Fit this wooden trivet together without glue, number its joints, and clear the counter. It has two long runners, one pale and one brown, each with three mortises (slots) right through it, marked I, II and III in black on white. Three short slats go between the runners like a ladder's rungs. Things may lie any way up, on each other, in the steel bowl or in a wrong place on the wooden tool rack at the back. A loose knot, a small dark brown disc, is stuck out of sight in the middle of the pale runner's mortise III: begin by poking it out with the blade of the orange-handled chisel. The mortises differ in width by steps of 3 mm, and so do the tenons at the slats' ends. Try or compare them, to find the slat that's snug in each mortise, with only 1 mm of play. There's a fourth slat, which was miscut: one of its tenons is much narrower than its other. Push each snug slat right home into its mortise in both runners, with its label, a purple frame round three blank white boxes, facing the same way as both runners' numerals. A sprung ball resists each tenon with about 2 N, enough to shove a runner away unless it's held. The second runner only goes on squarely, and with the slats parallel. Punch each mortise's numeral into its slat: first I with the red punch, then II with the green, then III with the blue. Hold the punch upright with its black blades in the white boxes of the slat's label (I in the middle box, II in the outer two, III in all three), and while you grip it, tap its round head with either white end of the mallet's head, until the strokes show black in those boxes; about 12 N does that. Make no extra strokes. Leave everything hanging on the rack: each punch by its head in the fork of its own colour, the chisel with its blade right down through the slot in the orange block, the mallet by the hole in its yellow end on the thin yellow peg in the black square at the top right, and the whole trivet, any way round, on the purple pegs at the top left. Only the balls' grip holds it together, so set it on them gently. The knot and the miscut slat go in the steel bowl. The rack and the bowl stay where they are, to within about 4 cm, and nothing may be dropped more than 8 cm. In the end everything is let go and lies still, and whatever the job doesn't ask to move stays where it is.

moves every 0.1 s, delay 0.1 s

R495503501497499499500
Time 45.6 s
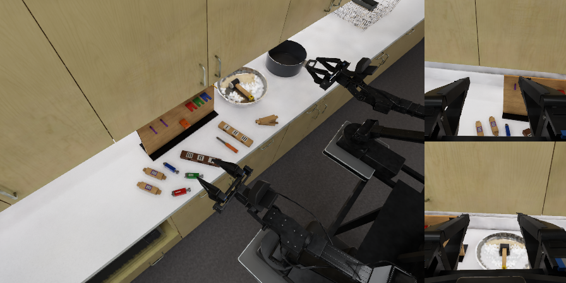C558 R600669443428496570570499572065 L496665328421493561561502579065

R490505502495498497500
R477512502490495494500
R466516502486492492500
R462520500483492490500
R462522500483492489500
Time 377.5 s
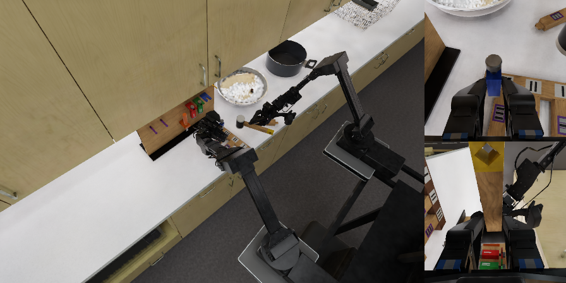C558 R547737417423507436496400494022 L513757430542555572585505447018

R543498490498500501490 L500490512496483503490
R542497488 L498494513496482503490
R532498489 L497498510497485502490
R526498490497499500490 L496499512498485502490
R523497489497499500490 L492501514498482502490
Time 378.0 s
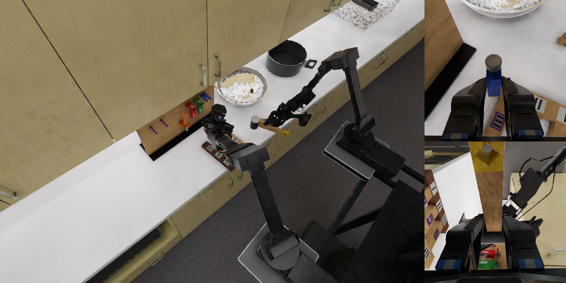C558 R563735414423505437498400495022 L514754435521560577595505469018

R517499492 L489500516498479503490
R510501495 L491498517499478503490
R506503496 L490494517500478503490
R504503496 L489491516502477503490
R504504497 L490488514503477504490
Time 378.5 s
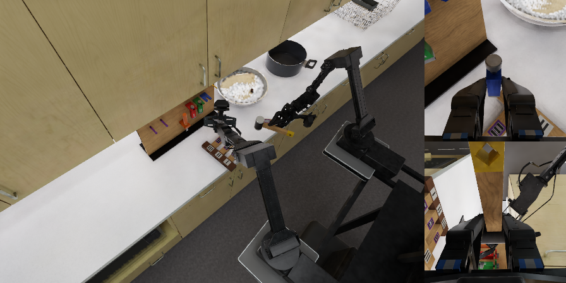C558 R567733412423504436498400496022 L510754440495563577600506502018

R503503498 L490488512503477504490
R502504498 L492486510504478503490
R501503499 L492485508505479502490
R501502499 L493484505506478502490
L494483504506478503490
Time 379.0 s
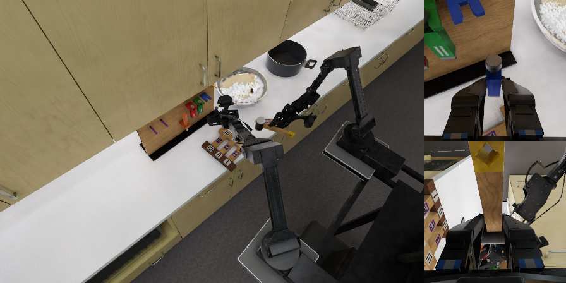C558 R567734412423504436498400497022 L507750443464559572591506540018

L495481502507479505490
L497482502507481505490
L498487502505488504490
L496491505504492503490
L492493506503494503490
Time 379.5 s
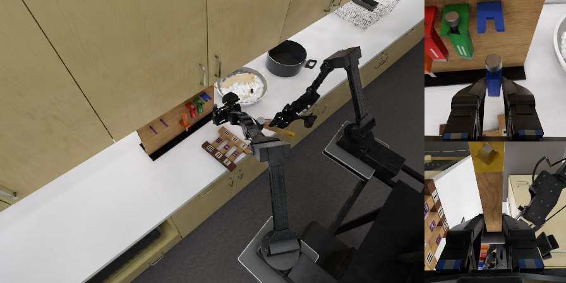C558 R568734412423503436498400497022 L506745443446553565579505561018

L491495507502495503490
L493502507501497502490
L494507507
L495509506498500503490
L495509504498500503490
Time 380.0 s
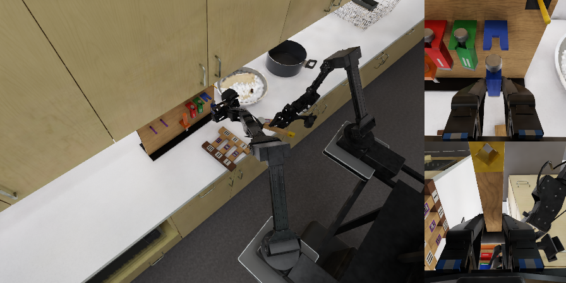C558 R568734412423503436498400497022 L504741446442550564575502566018

L496509502498500502490
L497509501498501502490
L496509501498501503490
L497509501498501503490
L498507501
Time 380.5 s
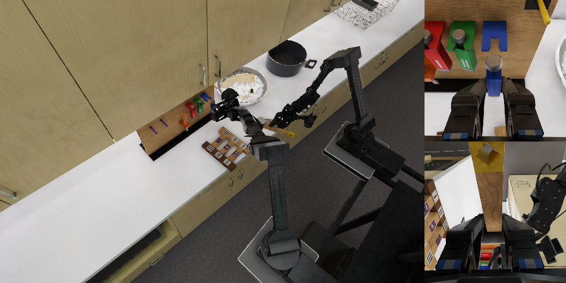C558 R568734412423503436498400497022 L503742446441550564575503566018

L498503500
hold
hold
hold
hold
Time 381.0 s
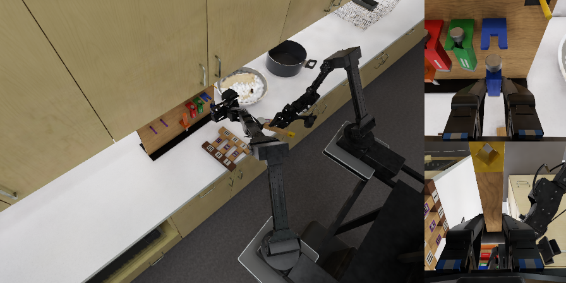C558 R568734412423503436498400497022 L503743447441550564575505566018

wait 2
L499500502
L498499503501500499490
L496499504
L495498505502499499490
L493499504
L493500503
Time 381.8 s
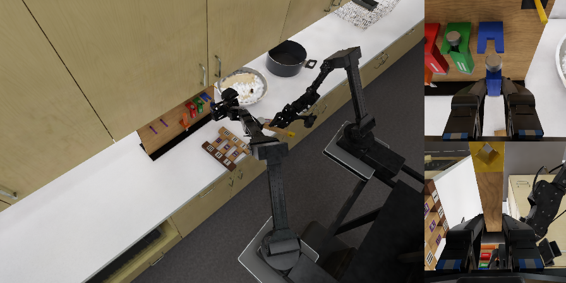C558 R568734412423503436498400497022 L503742448441549564576505565018

L493500501
L494500499
L494500498
L495500499
L495500499
L496500499
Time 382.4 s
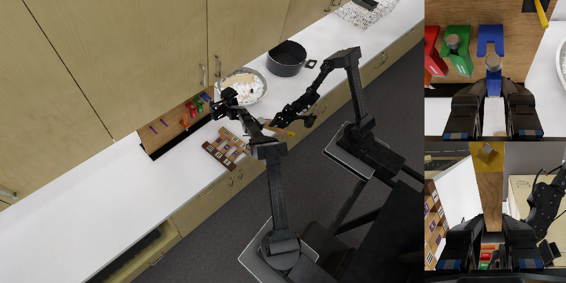C558 R568734412423503436498400497022 L502742449441549564575504566018

L497500499
hold
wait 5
L500500501
L499500502
L499501503500499499490
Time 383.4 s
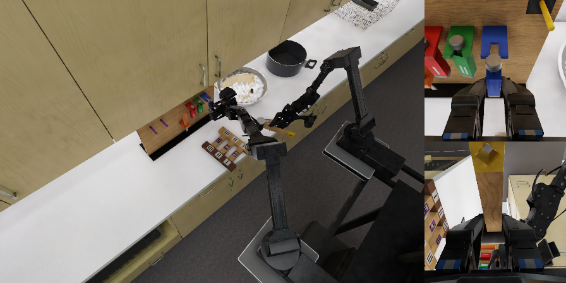C558 R568734412423503436498400497022 L501742449441549564575504566018

L498500503
L497499503
L496499503
L496500502
L495500502
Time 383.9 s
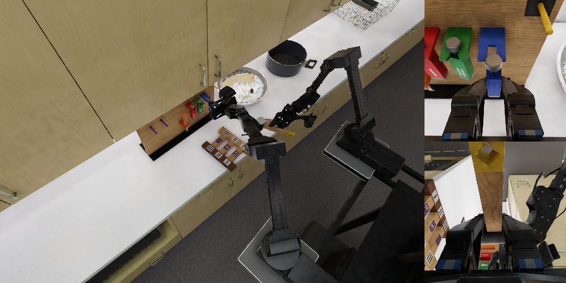C558 R568734412423503436498400497022 L501742451441549564575503567018

L495500503
L494499504
L492500505
L494499504
L493499504
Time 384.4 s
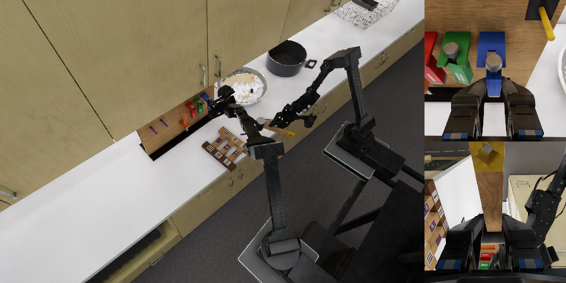C558 R568734412423503436498400497022 L499743452441549564575503567018

L493499505
L493498505
L494499506
L494500506
L496500504
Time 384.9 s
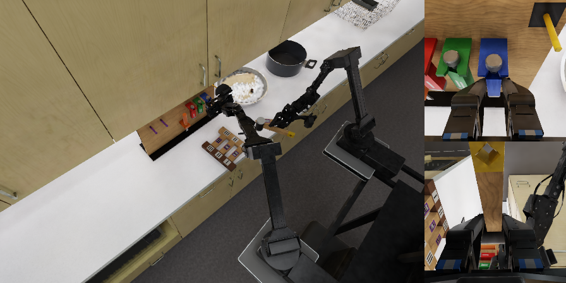C558 R568734412423503436498400497022 L497743454441549564574503567018

L498500503
L498500502
L498499502
L500500500
L500500500
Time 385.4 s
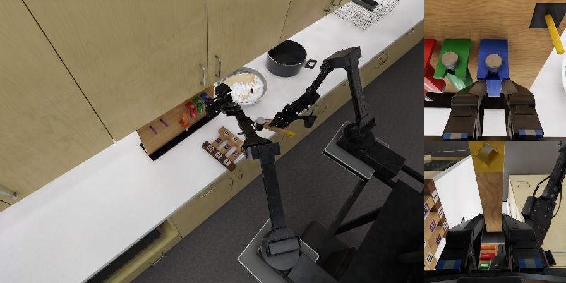C558 R568734412423503436498400497022 L496743455440549563574503567018

L501500499
L501500498
hold
L501500498
L502501498
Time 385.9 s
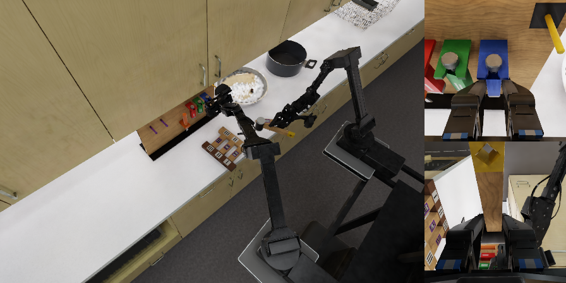C558 R568734412423503436498400497022 L496743455440549564574503567018

L502500498
hold
hold
hold
hold
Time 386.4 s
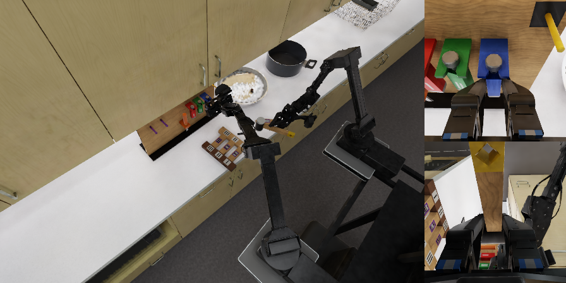C558 R568734412423503436498400497022 L496743455440549564574504567018

hold
L501499501500500500514
L501500501500500500512
L499500501500500500509
L499499501
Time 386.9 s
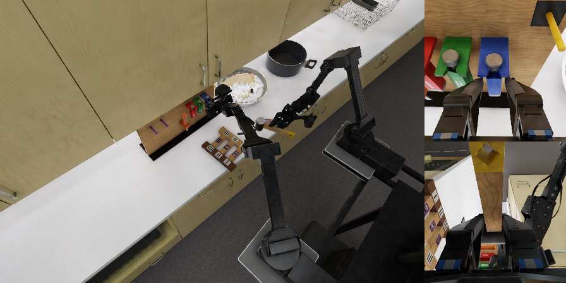C558 R568734412423503436498400497022 L496744455441550563574503567028

hold
L500498501
L504496498
L507493495
R492501506500503500490 L511486487
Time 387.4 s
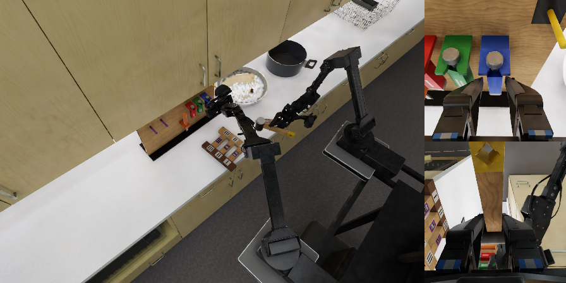C558 R568734412423503436498400497022 L496745454440550563574503567029

R484503511500507499490 L517475483
R475505519500512497490 L515467480
R468506523501514496490 L511464478
R470505522501513496490 L505469480
R469504524500514496490 L498471480
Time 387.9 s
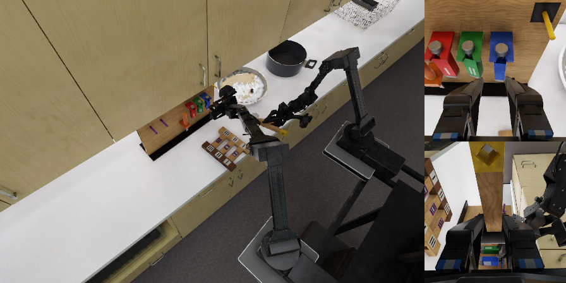C558 R560736418415506448494400498022 L501736445440550563574503567029

R468503527500516497490 L490475477501500501500
R471501525500515498490 L488478479
R472500524499514498490 L475486478
R472499525497515498490 L465493477
R476499522498513498490 L465496480
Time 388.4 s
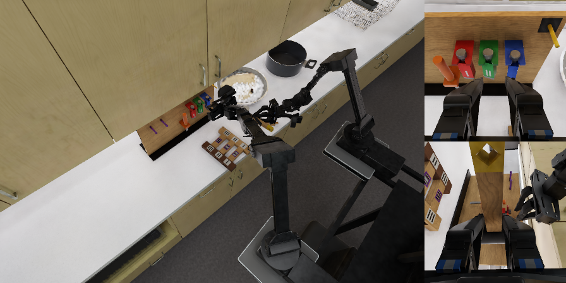C558 R549738429406510469488401502022 L497728438441549564575504566029

R477498523497514498490 L464500479
R476497527496515499490 L464504479
R477495525497514500490 L468505481
R476495527495516500490 L471505482
R475495530493519499490 L475504483499500499500
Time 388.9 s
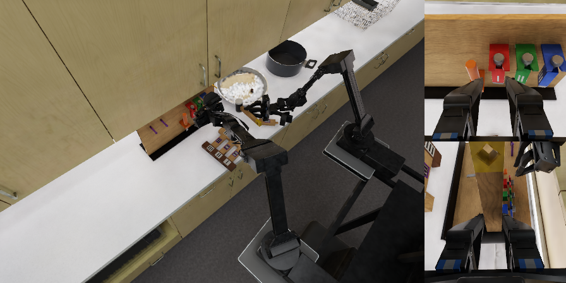C558 R540738441401513492486402512022 L482730430441549564574503567029

R475494532491521500490 L485501489
R476493532490521501490 L492499493
R479492530489520502490 L497499496
R481492528489520502490 L499498497
R483493526488520503490 L498498497
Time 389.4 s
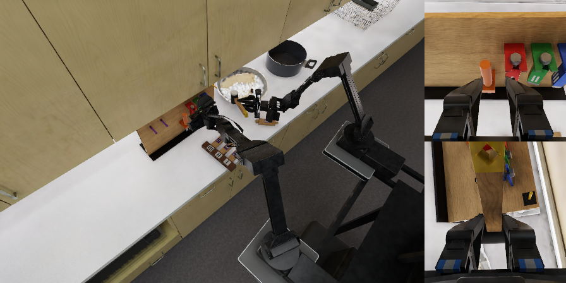C558 R533738453403515519491405529022 L479731427441550564575503566029

R484492523487519504490 L498498497
R485492520486518504490 L498498497
R487493518486518505490 L498499498
R488493515486517506490
R489493512486516506490
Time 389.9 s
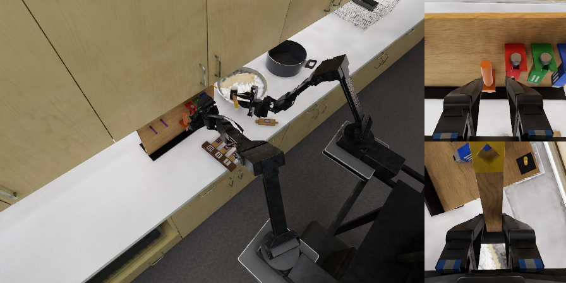C558 R530739462412519543505413549022 L479731427441550564575503566029

R489494509485515506490
R489495507485515507490
R489495504484515508490
R490496501483514508490
R490498498483513508490
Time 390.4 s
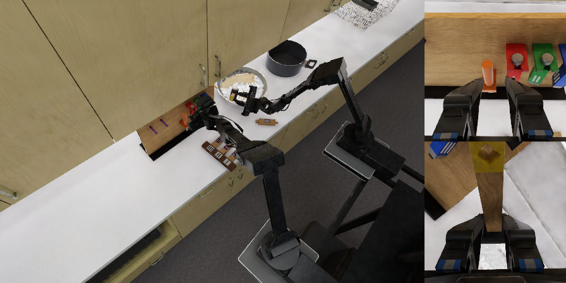C558 R529741466423526558525428565022 L478731427441550563574503567029

R490497497483513508490
R488497494483513509490
R488498491482513510490
R487498488482512510490
R486498486482511510490
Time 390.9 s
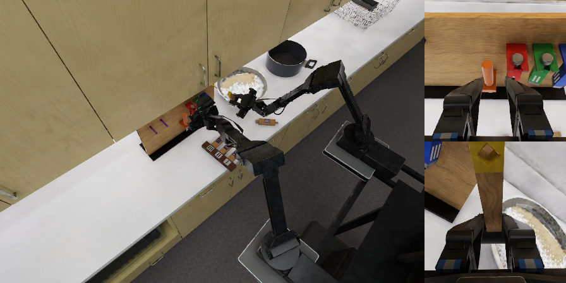C558 R528745465434536566547450573022 L478731427441550563574503567029

R486499483481511510490
R485499482481511510490
R484498480482510510490
R483496479483509510490
R482496479484508510490
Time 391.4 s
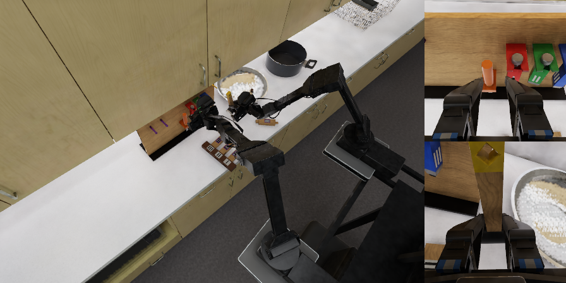C558 R526751457443550566566480572022 L478731427441550563574503567029

R481495481486506510490
R482493485490504508490
R482492493494502506490
R482490499496501504490
R482490501497500504490
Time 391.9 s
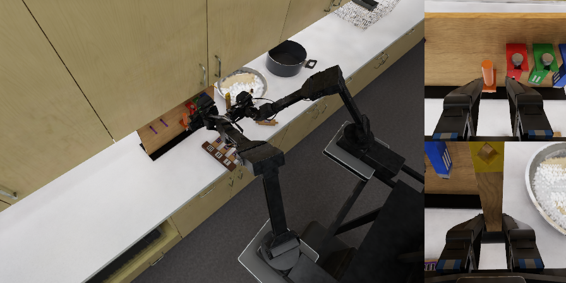C558 R523752453445555563574496568022 L478731427441550563574503567029

R483490502498499503490
R484489504500499503490
R484490506501499503490
R485489507501499503490
R488488506
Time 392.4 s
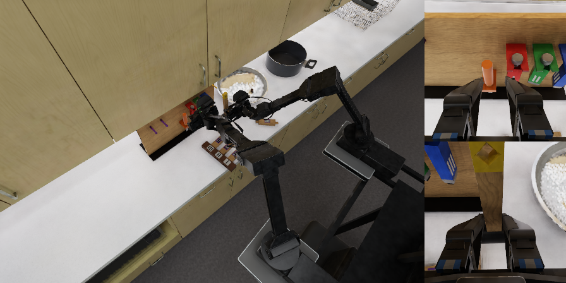C558 R520753453445556562574499568022 L478731427441550563574503567029

R490488504
R490487503501499502490
R491488503
R491488503501499502490
R494491502
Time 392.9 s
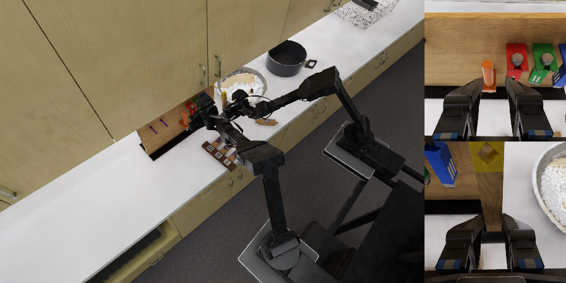C558 R519752454444556561574499568022 L478731427441550563574503567029

R496493501
R497494501
R498494501
R499495501
R500497501
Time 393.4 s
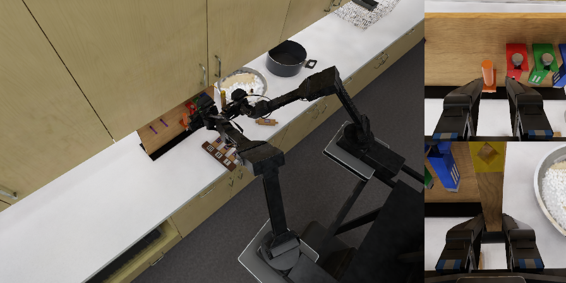C558 R518751455444555561573499568022 L478731427441550563574503567029

R499496500
R499497499
R499498499
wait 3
R499499501
R497499502
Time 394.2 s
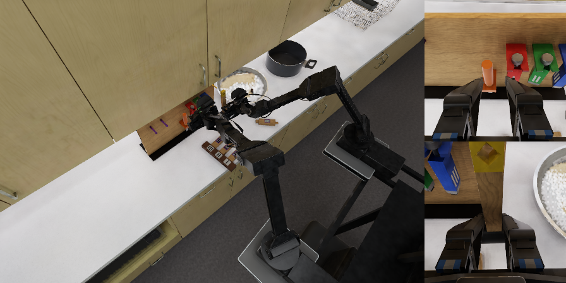C558 R517750455444555562573499568022 L478731427441550563574503567029

R495498504
R493498504
R496502504499500500490
R497502505
R497505505499501500490
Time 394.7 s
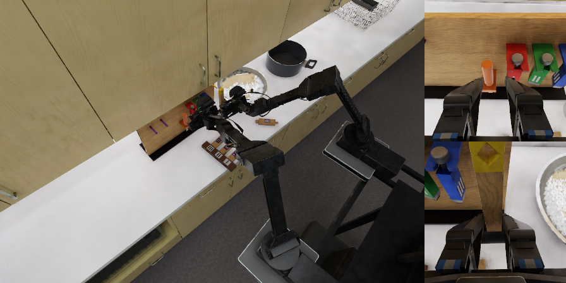C558 R514748456442554561573500568022 L478731427441550563574503567029

R497505505
R498508504
R499510504
R501511503
R502512501
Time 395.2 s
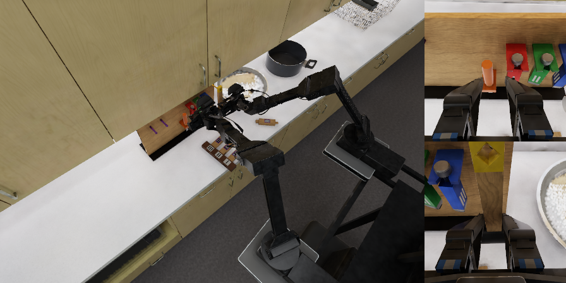C558 R512746458442553562574501568022 L478731427441550563574503567029

R503511501
R503512501
R503512501
R502509500
R502504501
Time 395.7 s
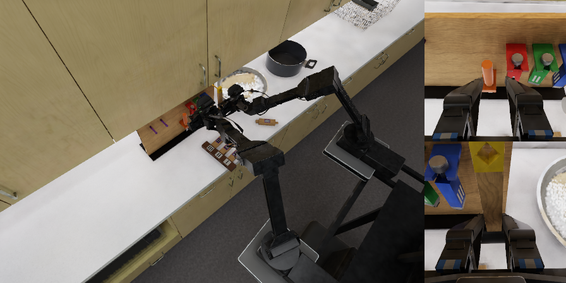C558 R513748458443554562574501568022 L478731427441550563574503567029

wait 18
R499500500
R499501501
R499501501499500500490
R499502502
R498501503
R497501504
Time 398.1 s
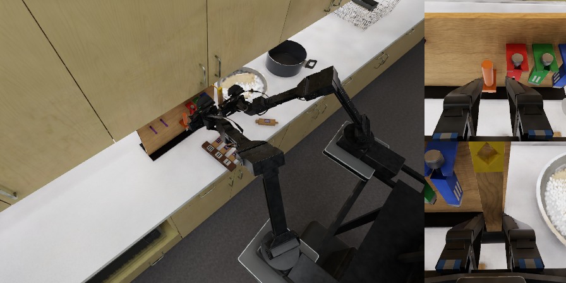C558 R513749458443555561574501568022 L478731427441550563574503567029

R496500502
R496499502
R497498501
R497498501
R498498501
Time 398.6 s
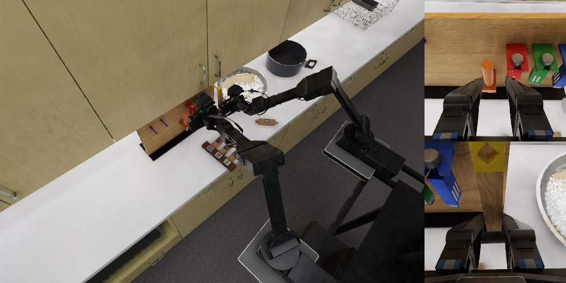C558 R513750459443555561574501568022 L478731427441550563574503567029

R497499501
R498499501
R498499500
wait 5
R499500501
R499500501
R498499503
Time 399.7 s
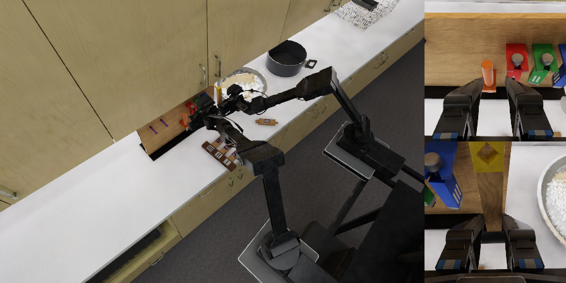C558 R512749459443555561574501568022 L478731427441550563574503567029

R498499503
R498499504
R498500504
R498499504
R497499503
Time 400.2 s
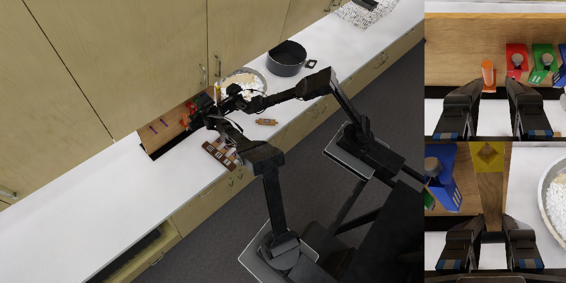C558 R511749460443555561574501568022 L478731427441550563574503567029

R497500503
R498500503
R498500503
R497500504
R496500504
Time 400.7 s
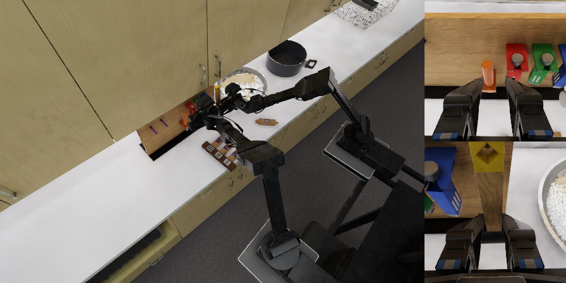C558 R510749461443555561574501568022 L478731427441550563574503567029

R495499507500500501490
R494499507501500502490
R496500505
R496499505
R496500506502501502490
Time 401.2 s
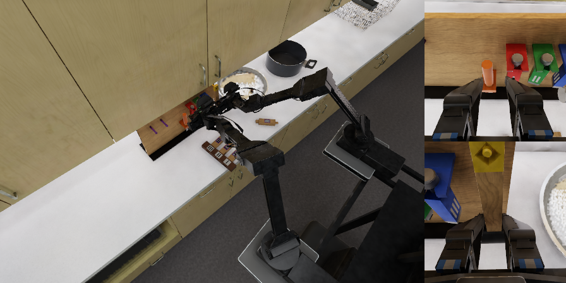C558 R508750463442554561573501568022 L478731427441550563574503567029

R496499505
R496500505
R495500506502500502490
R496499506
R496499506
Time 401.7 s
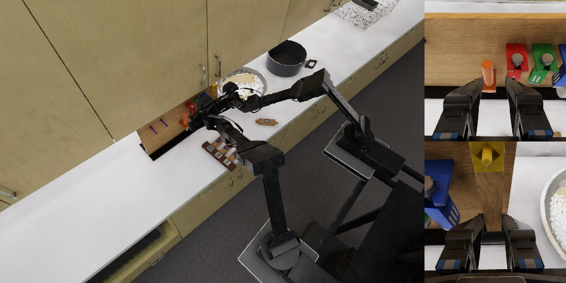C558 R506750465441551563573501568022 L478731427441550563574503567029

R496500506501500502490
R496500505
R497499504501500502490
R497499504
R498500503
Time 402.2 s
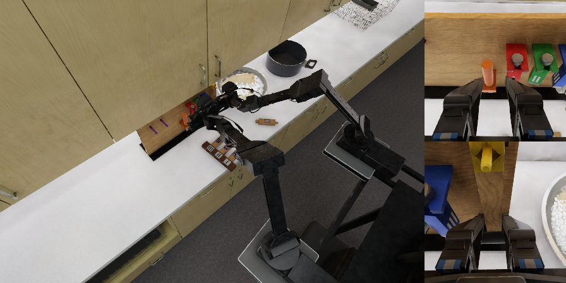C558 R505750467440549563573501568022 L478731427441550563574503567029

R499499502
hold
R500499502
R500499502
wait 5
R501499501501501500514
R501500501501501500514
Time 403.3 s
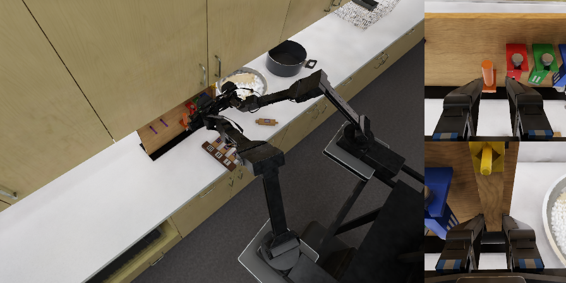C558 R504750468440549564573502568024 L478731427441550563574503567029

R500500500500500500511
hold
hold
hold
hold
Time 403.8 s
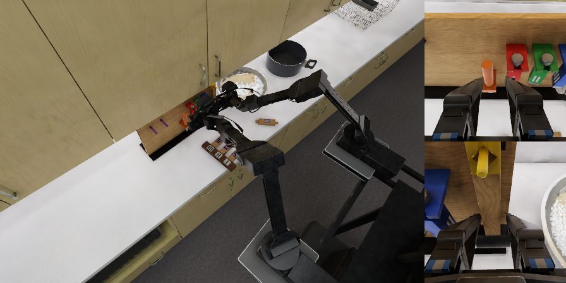C558 R504750468440548564574501568034 L478731427441550563574503567029

R504497494
R509494489
R519487485501500499500 L506502503499503501535
R524477481503500500500 L511501508499507501535
R531479487506498498530 L522504513497512501522
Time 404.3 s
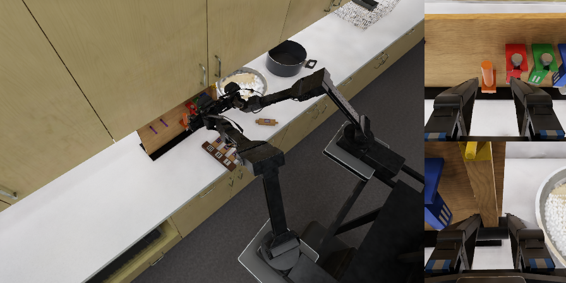C558 R509750466442549564574500567034 L479731427442550564576504565050

R536484496508497497530 L529506515496516501500
R532490501507497496518 L529507514496515501500
R535492506506497496500 L529509512496515500500
R539493508507496496500 L528511509495514500500
R543494509507496496500 L529512508494515500500
